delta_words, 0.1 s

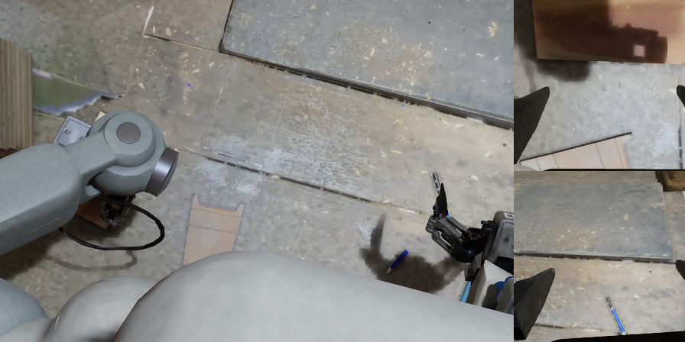R 291 966 128, 9 58 81, 99 1 -12, 101. L -190 1138 161, -13 99 2, 42 3 91, 101. Camera 1204, 0 99 16, 100 0 0

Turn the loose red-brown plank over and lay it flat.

L left 27 away 3 tipaway 1 ccw 9 tipleft 1 open 1
